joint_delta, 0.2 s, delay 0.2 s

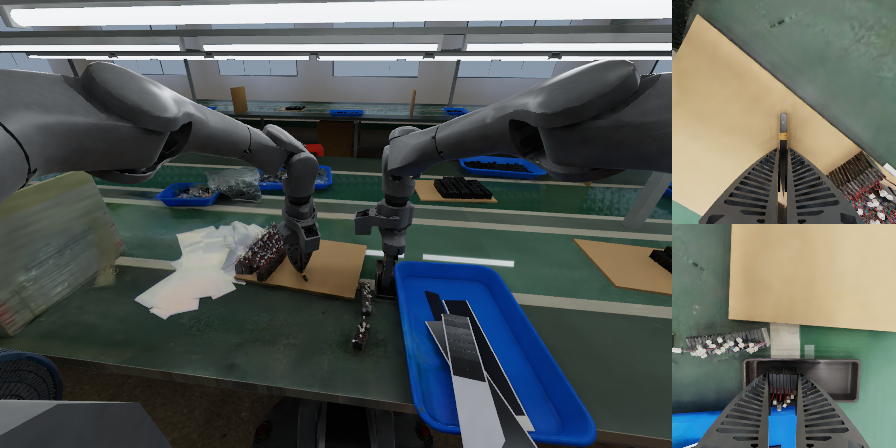R joints 16 -12 -127 -61 52 -42 57, 343 -114 32, 0 0 -100, 99 -15 0, 35. L joints -16 15 130 -56 -7 -25 -57, 388 133 37, 16 7 -98, -44 90 -1, 7. Base. Camera -239 25 550, 86 0 -51, 1 -100 0

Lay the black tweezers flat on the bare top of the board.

R499500500500498500499497 L501499501500500498501495 B500500500
